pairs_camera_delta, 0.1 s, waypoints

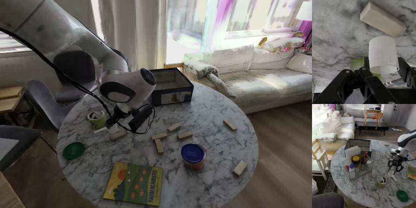R -207 94 724, -54 55 65, -45 46 -76, 45. Camera 565, 1 -82 -58

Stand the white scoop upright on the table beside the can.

position x=-10 y=-3 z=+27 rotation rx=+5.1 ry=-4.7 rz=+3.2 grip=-40
